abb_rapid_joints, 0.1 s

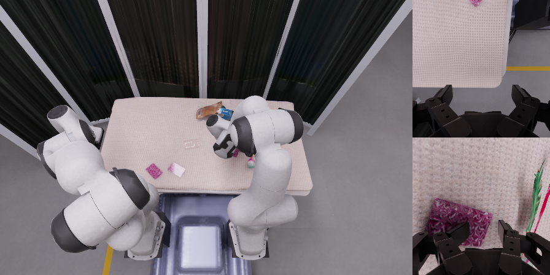R joints 5 18 8 -144 -50 143 12, 410 -216 20, -2 -44 -90, 0 -90 44, 44. L joints 38 -30 0 -157 0 127 83, 280 471 237, 0 0 -100, -100 -1 0, 85. Camera -194 -38 1204, 50 -1 -86, 0 -100 1
T_ROB_R: MoveAbsJ [4.5,17.9,7.7,-143.5,-49.6,142.9,12.3], vmax, fine, tool0;
T_ROB_R: g_MoveTo 44.1;
T_ROB_L: MoveAbsJ [37.9,-29.9,0.3,-157.2,0.4,127.1,82.5], vmax, fine, tool0;
T_ROB_L: g_MoveTo 85.0;

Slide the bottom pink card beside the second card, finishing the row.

T_ROB_R: MoveAbsJ [7.5,16.9,9.8,-146.5,-49.8,144.1,17.9], vmax, fine, tool0;
T_ROB_R: g_MoveTo 44.2;
